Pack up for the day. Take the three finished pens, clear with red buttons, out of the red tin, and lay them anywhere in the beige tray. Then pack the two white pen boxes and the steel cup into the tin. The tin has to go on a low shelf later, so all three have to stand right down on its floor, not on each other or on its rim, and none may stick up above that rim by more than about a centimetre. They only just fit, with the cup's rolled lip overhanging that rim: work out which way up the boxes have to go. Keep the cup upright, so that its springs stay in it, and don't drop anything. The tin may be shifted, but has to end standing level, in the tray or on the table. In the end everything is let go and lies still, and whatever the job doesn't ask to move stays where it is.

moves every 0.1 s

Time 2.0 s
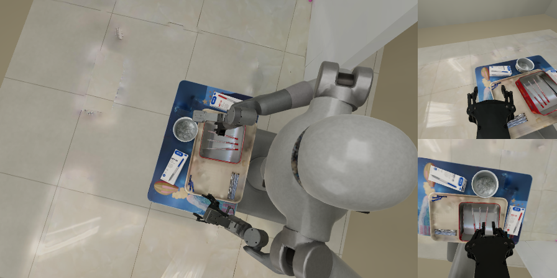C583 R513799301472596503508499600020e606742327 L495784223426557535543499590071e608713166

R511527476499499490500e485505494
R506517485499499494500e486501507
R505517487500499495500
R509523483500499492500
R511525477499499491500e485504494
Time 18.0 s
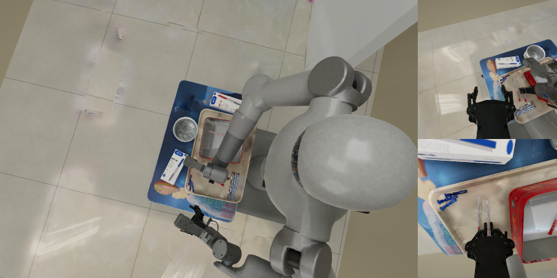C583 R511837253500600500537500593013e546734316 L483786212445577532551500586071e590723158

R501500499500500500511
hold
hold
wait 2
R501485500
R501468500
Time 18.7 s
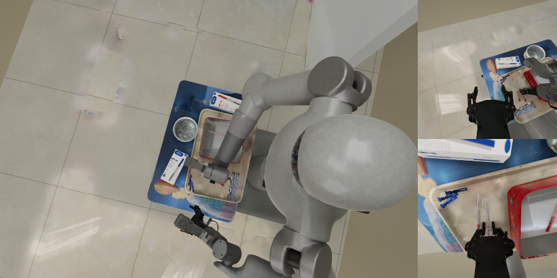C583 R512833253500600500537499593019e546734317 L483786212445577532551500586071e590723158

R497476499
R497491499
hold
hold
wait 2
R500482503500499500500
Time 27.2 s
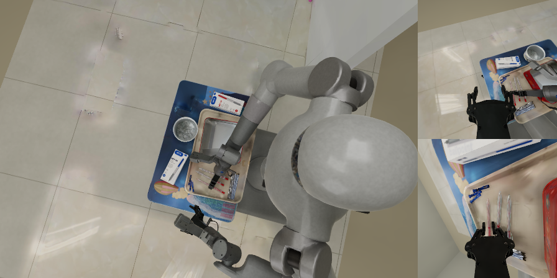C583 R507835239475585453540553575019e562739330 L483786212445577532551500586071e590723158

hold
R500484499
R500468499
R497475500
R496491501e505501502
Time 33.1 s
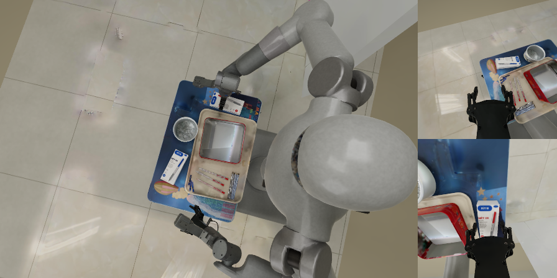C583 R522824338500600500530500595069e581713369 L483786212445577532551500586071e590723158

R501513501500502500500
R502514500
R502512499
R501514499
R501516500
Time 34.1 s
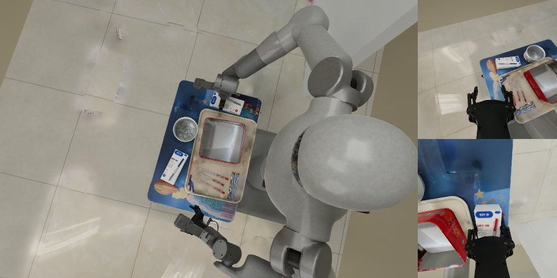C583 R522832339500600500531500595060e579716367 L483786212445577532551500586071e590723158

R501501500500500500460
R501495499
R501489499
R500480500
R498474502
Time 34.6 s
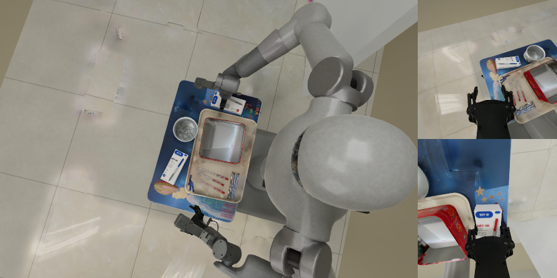C583 R523827338501600500531500595060e581714368 L483786212445577532551500586071e590723158

R497483502
R497494501
hold
hold
R498484498496500502490 L504499511503500495500
R496469495492499503490 L508499523505500491500
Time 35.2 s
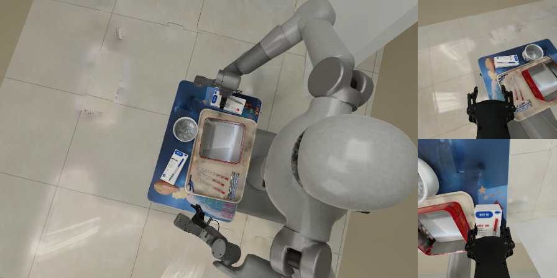C583 R523821337499600496531504595060e582711371 L485786215449579534550496586071e589724159

R495466497492499503490 L506495528506500491500
R488477487491498504490 L505495527506500491500
R482486476488498504490 L505495527506500491500
R480488471487498504490 L506496528507499491500
R479489471488498504490 L506496528507499491494e486515513
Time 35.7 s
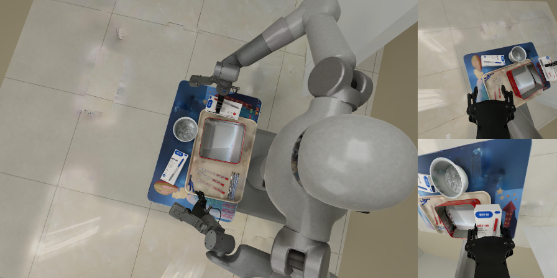C583 R516811327494597476527525593060e584707373 L489785228463583542547477585070e583733166

R479489470488498504490 L506496528506500491494e481510504
R479489469488498505490 L506498526505500491500
R479489470488498505490e496512493 L507498526505500490500
R479490470488498504490e495514491 L507499525505501490500e472501489
R480491469487498504490 L506499524505501491500
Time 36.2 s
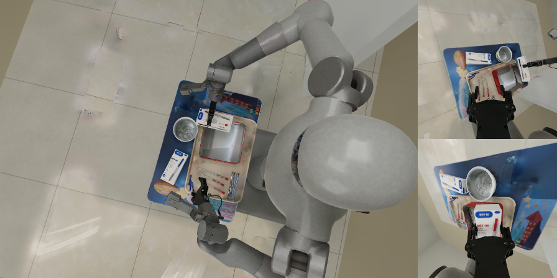C583 R506806312488589455520546586060e580712370 L494784242479583551541460582065e572736165

R481490469487498504490 L506499524505500491500
R481490469487498504490 L507498526506500490500e481507505
R479489469488498504490 L507498526505500490500e481506506
R479489470488498504490 L506498525505500490500
R478488470487498504490 L507498527506500490500
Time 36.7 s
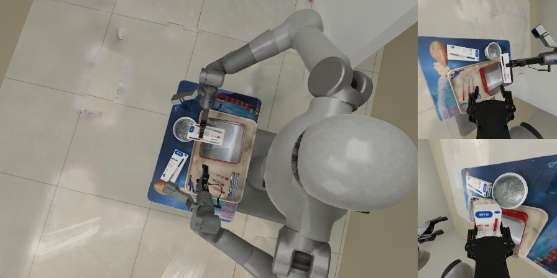C583 R496801296484575436513566574060e575717365 L498783255494580559531445578065e564739169

R479489470487498504490 L507498526506499491500e479501499
R487493482493499502490 L508498529506499490495e474498495
R495497494 L509500526505501489495
L507500524505500491500
R499499499 L503504519503500495500e482498498
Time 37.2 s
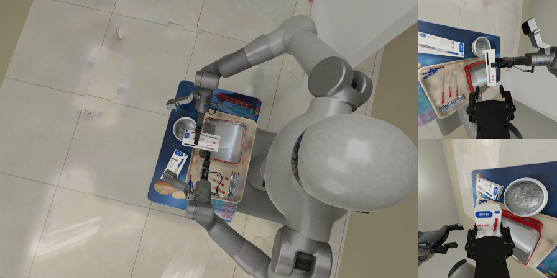C583 R492799290484569430510572569060e571719363 L503783268507574567519433572060e555741171

L503507515501500497500e481495493
L501509509
R499499499e497495503 L502507509500500499500
Re496495503 L501505508e490497497
R499499502 L501504506501500499500e488495493
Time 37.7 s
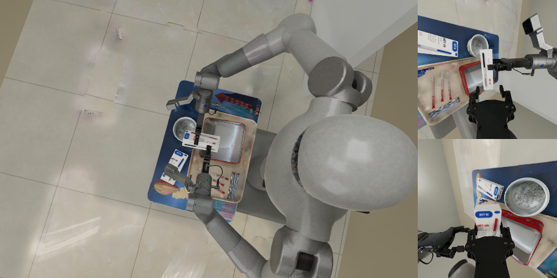C583 R492799290484569430510572569060e570719363 L504786274509573568517432571060e550740170

R499499501 L500505503
L500504504
L500503506500500499500
L500503505e491497497
L500502503e492496495
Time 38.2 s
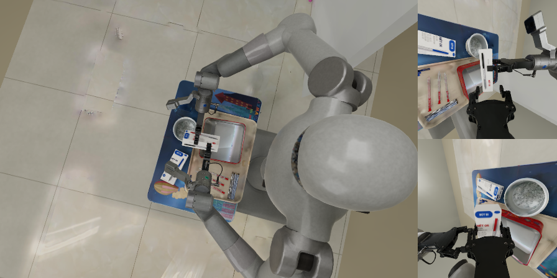C583 R492798290484569430510572568060e570718363 L504787276510572568517431571060e547739169

hold
hold
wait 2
L501505503
L503511507501500500500
L504513510
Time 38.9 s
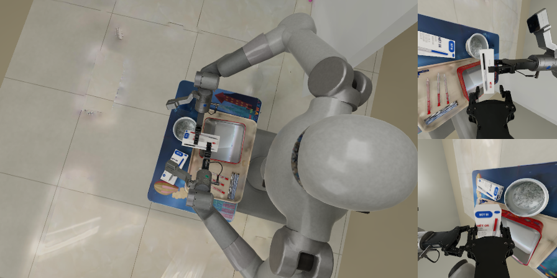C583 R492798290483569430510572568060e570718363 L505790278510572569517431570060e546739170

L505514510500501499500
L504512510e493501505
L502509509e492500503
L501509507
L501509508
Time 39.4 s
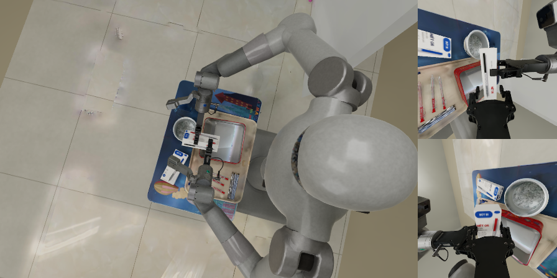C583 R492798290483569430510572568060e570718363 L506796282511572568517431570060e545740173

L501505506501500500460
L500501502501500500460
L500501500500500500460
L500500500500500500467
L500500500500500500468
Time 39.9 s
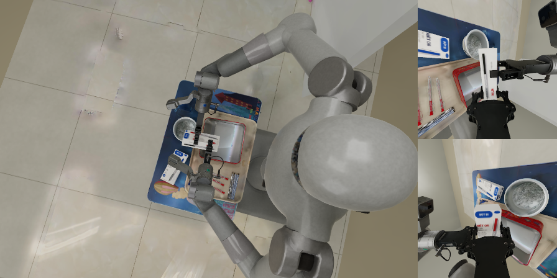C583 R492798290483569430510572568060e570718363 L506796283511572569517430570033e545741174

L500500500500500500468
hold
R500500500500500500514
R500500500500500500510
R500500500500500500509
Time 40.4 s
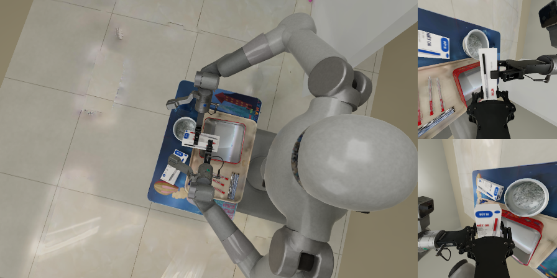C583 R492798290483569430510572568068e571718364 L506797283511572569517431570033e545741174

hold
hold
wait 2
R503490511
R505480522
R504478527501500501500
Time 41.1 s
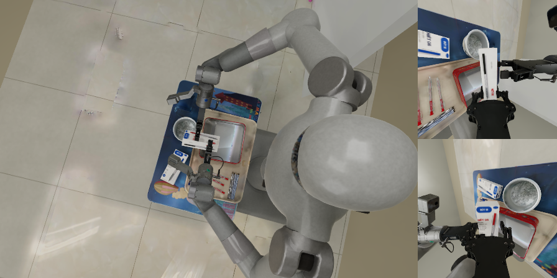C583 R493793295483569429510572568069e574714367 L506797283511572569517431570033e545741174

R509483528506501505500e518476519
R514488530511502508500e526473521
R518494530515502509500 L512503509494500500490
R518498526515502509500 L523506518488499501490
R514499516510501506500 L523501520492500501490
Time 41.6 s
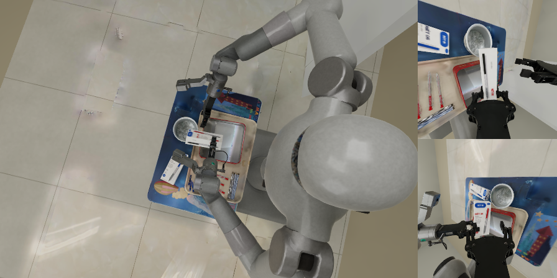C583 R499789309471578445503558581069e585703375 L511799286509579561517439577033e546743179

R515500517510501505500 L522502519492500501490
R515499522513502508500 L523507518487500501490
R514500518510502506500 L523501520492501500490
R516500516509501505500 L521502519492500501490
R516499522513502508500 L523508517487499502490
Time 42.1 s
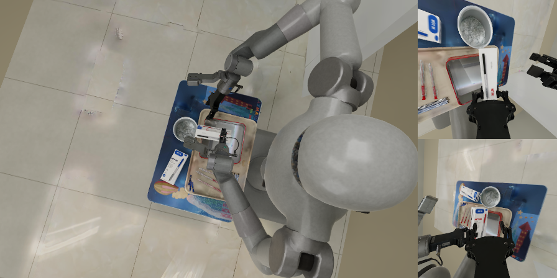C583 R504787319458583463500541591069e594694377 L522802294507589544517455588033e548747192

R515500517510502506500 L523503519491500500490e494503525
R516501516509501505500 L521504518491500500490e489500526
R516500522513502507500 L520508517487500502490
R515501517510502505500 L521504518491501501490
R515500514509501505500 L508500509497501501490
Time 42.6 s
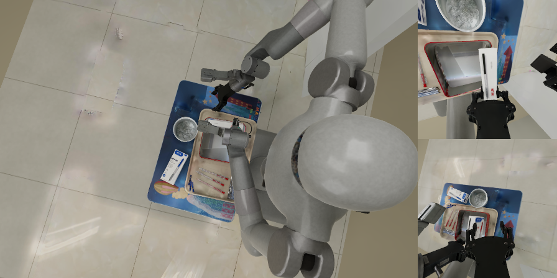C583 R510787328447583480499522597069e600686379 L533804302506595530517470594033e542747205

R514499518511501506500 L497501499
R516501517509501505500 L498501498e480494496
R510502509505501503500 L499501499e476493496
R509502508505501502500 L495501498
R507500508505501503500 L498501499
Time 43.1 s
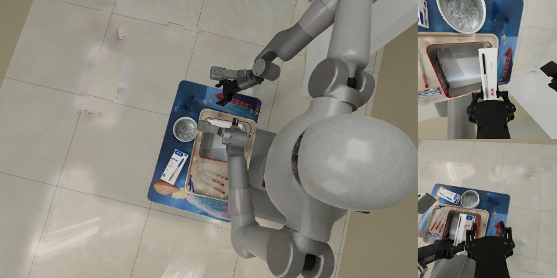C583 R514786335440580492499509600069e603682379 L532804302506595529518470594034e535744204

R508501508505501502500 Le485495499
R507501507504501502500 Le481493498
R506501505503501502500 L496501498
R507501506503500501500 L498500498
R506501505503500501500 Le486494499
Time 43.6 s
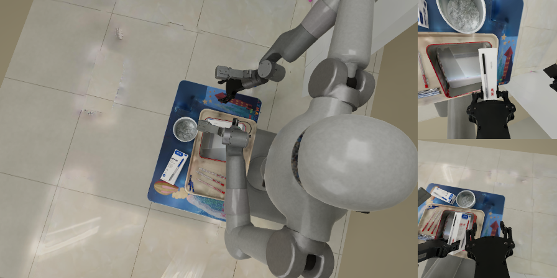C583 R517786338437577498500502600069e604680379 L533804302506595529517470594034e530743204

R505500506503501502500 Le482492500
R504501503 L496500499
R504502502 L498500500
R502501501
R502501501
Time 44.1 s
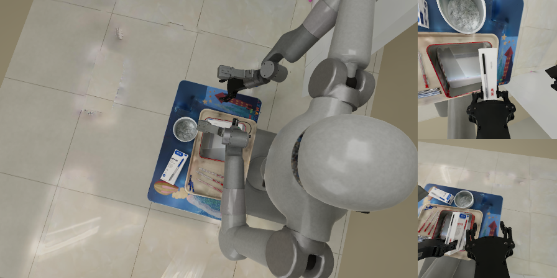C583 R518786339435576500501501600069e604680379 L532804302506595529518470594034e526741204

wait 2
L501515499
L502529498500499501490
L503538497
L503538498
L501526499e499499505
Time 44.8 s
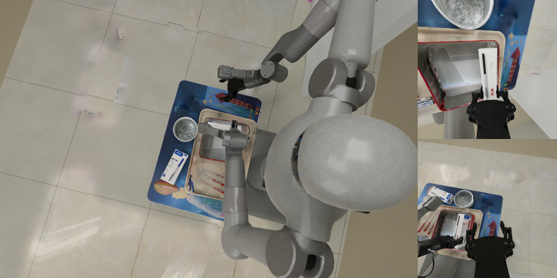C583 R518786339436576500501501600069e604680379 L533818302505595530517470594034e528742204

L501517499e497498505
L499513502
L500510503
L501505504
L502501506
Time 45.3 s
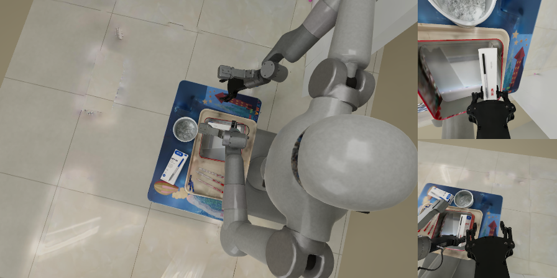C583 R518786339436576500501501600069e604680379 L533823303504596529517470594034e528742207

L502502505
L501501503500500500514
L501501501500500500510
L500501500499500500509
hold
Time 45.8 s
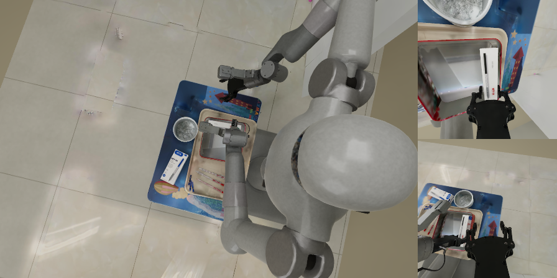C583 R518786339436576500501501600069e604680379 L533823305505596529517470594043e528742208

hold
hold
L500496498
L500491499
L500487501
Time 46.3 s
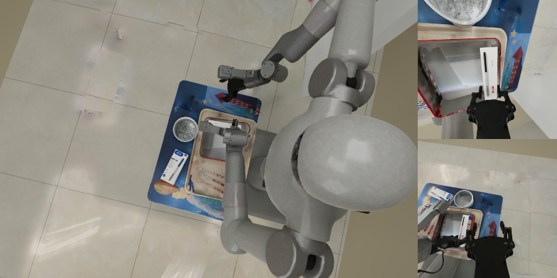C583 R518786339436576500501501600069e604680379 L533821304505596528517471594043e528741208

L499487500e490495497
L499478500e488494496
L498469499
L499478502
L499492501
